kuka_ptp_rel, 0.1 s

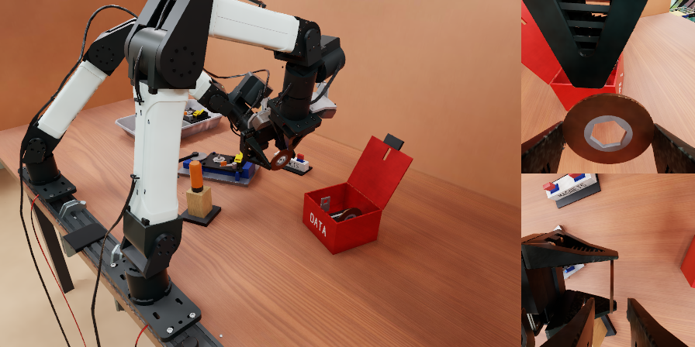R joints 0 102 87 -61 -19 11, 383 -197 173, 22 32 -92, -12 -93 -35, 27. L joints -34 133 92 2 58 43, 385 -171 121, -11 -93 -34, -98 17 -14, 63. Camera -183 -695 521, 60 62 -50, 72 -70 0

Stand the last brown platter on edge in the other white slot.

R: PTP_REL {A1 0.03, A2 0.20, A3 -0.09, A4 0.28, A5 -0.06, A6 0.04}
R: GRIP(25.8)
L: GRIP(22.1)
